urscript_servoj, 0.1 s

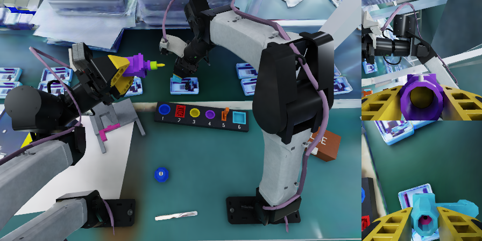R joints 21 124 102 -48 -21 -50, 443 0 92, 17 45 -87, 96 -28 4, 26. L joints 5 70 20 69 61 -96, 292 114 274, 55 -82 16, -25 3 97, 38. Camera 22 2 590, 41 -1 -91, -2 -100 0
servoj([0.3609, 2.1679, 1.7842, -0.8384, -0.3727, -0.8730]) # right
rq_move(185) # right
servoj([0.0950, 1.2231, 0.3485, 1.2088, 1.0566, -1.6720]) # left
rq_move(153) # left

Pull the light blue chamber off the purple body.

servoj([0.3622, 2.1792, 1.7816, -0.8702, -0.3879, -0.8784]) # right
rq_move(255) # right
rq_move(201) # left
